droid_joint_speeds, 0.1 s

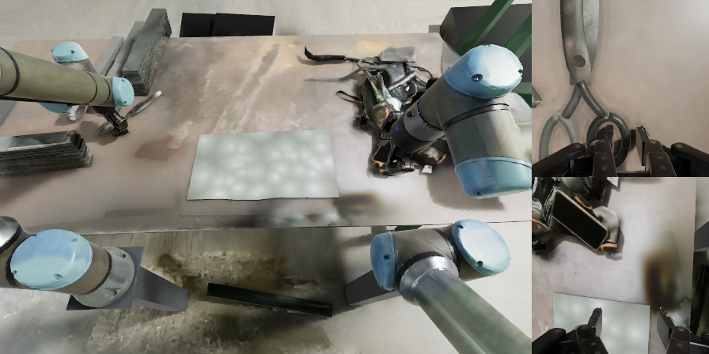R joints 95 -139 137 -104 -92 -84, 226 -294 231, 26 -1 -97, -97 1 -26, 60. L joints 85 -70 116 -137 -90 -148, 524 530 18, 0 0 -100, -59 -81 0, 26. Camera -139 6 745, 52 -1 -86, -3 -100 0

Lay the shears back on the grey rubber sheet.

[0.00, 0.00, 0.00, 0.00, 0.00, 0.00, 0.32, 0.00, 0.00, 0.00, 0.00, 0.00, 0.00, 0.73]
